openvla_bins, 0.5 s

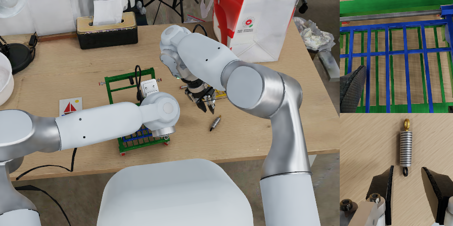R 125 -7 1235, 36 59 72, 81 19 -55, 24. L -78 19 1217, -18 8 98, 96 -21 19, 80. Camera 1037, 0 -62 -78

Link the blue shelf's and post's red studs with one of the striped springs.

136 141 145 128 128 128 65 128 128 128 128 128 128 104
